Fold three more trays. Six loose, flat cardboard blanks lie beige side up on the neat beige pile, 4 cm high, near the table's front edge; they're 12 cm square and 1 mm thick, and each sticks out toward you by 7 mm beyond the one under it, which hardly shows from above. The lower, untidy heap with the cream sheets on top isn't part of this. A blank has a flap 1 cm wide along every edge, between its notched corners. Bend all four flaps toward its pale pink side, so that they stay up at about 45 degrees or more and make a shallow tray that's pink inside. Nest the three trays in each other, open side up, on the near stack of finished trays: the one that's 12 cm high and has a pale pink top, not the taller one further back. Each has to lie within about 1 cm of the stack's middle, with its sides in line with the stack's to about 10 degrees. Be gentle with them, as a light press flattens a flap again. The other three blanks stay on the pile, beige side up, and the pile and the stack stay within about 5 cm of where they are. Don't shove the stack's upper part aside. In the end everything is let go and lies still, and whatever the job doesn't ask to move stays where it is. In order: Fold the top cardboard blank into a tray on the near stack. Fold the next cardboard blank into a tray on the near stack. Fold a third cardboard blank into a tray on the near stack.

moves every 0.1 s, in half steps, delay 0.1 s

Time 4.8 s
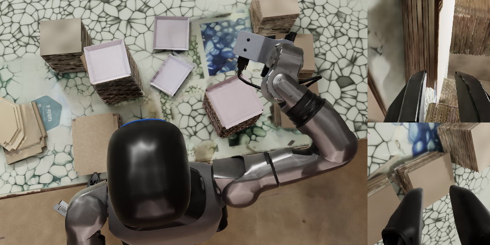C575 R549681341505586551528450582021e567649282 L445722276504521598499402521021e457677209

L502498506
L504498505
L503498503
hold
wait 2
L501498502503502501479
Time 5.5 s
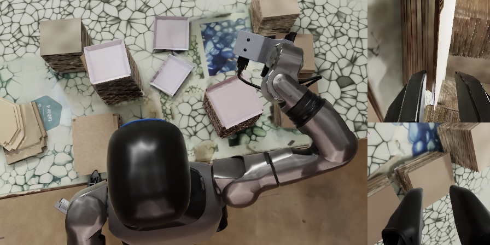C575 R549681341505586551528450582021e567649282 L445722277503521598496402521021e457678209

L501496502503502501479
L500494500500502500491
L500492500
R496500500499496503500 L499478498
R489500500498494505500 L497466499
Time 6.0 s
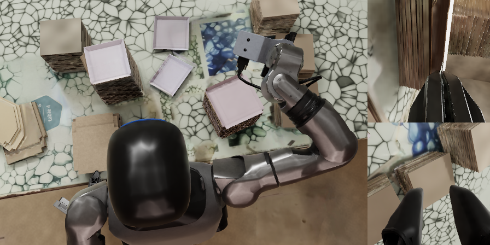C575 R549681341504586551528450582021e566649282 L446721278504521598497402521000e456678209

R464502500494484517500 L497444514515510524500e511488496
R441502502489474528500 L497430531530524547500e503504501
R429498503488468532500 L501430542538536569500
R432496501489468534500 L504434545540540575500
R435496496489470534500 L507440549544540578500
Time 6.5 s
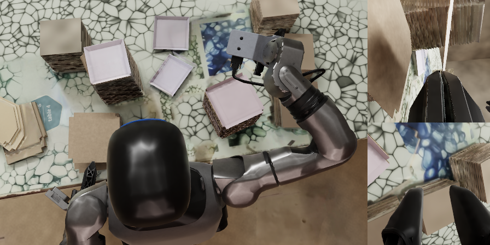C575 R540681341485588544521459589021e566648283 L446708283514506599523403502000e456678209

R437496496489470534500 L512446549544540578500
R435494492489468534500 L518452549545538577500
R438494489490466536500 L522456549545538577500
R439494484491464540500 L529462549547538576500
R438492482492462541500 L533468550547540574500
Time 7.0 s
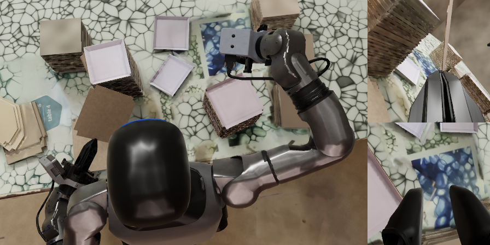C575 R527681340455584530508471595021e565648284 L450697295546489588564436458000e445688216

R438488476493460545500 L544474550550540573500
R438484472495458549500 L551480552550538571500
R447480460496454553500 L563488549553536568500
R453476453497452556500 L570494547556536567500
R466468442502454559500 L577494540563536562500
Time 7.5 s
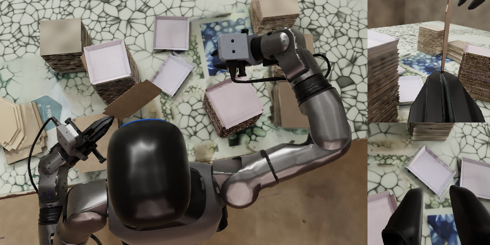C575 R515680333424565506487476596021e564649286 L462690306576491564564496423000e433698233

R478464434508456561500 L581494534566534559500
R496462427511462558500 L575488524569530554500
R511462426513468553500 L566482518569526549500
R515468441512478538500 L544482509555518535500
R512476457508486527500 L530484506543512525500
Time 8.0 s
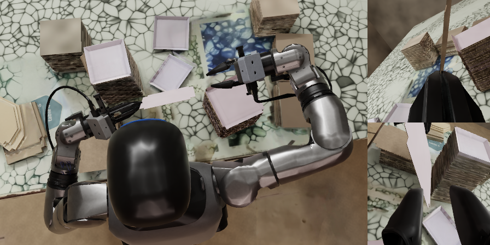C575 R513675319407533484472464589021e566651284 L478687312592498540534556424000e430704252

R506486476504494516500 L514490503524506513500
R504490488502498510500 L506492504514502508500
R500494496 L500494504505500502500
R501494497 L500494504
R501496497 L500494504
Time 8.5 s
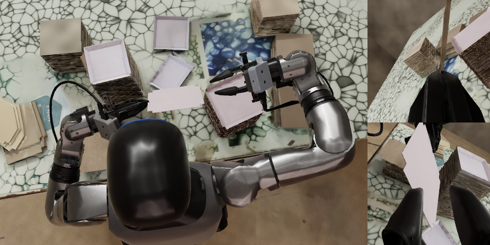C575 R514673316406526480470458586021e567652282 L481686312593501536526567430000e430704256

R499496498 L498494505
L497494503
L499496503
hold
hold
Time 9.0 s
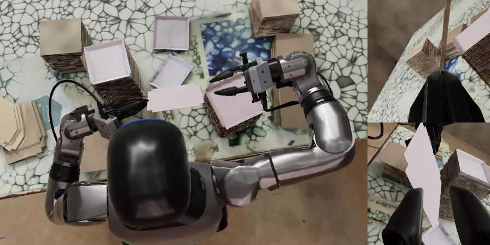C575 R514672315405525480471458586021e568652281 L481686312593500536526568432000e430704256

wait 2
R502500493506504500500
R501500487513508500500
R499504468532518499500
R494504455547524500500
R479510450548522497500
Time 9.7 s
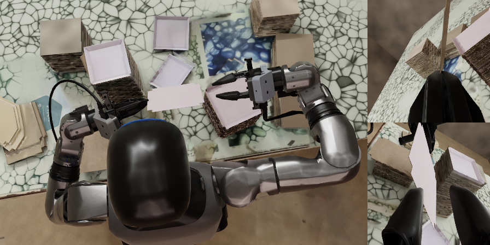C575 R516672313403523493482449584021e570654275 L481685313593500536526568432000e430704257

R464512456544516497500
R454516472526506495500
R453516488513502495500
R456516497505498496500
R462516501
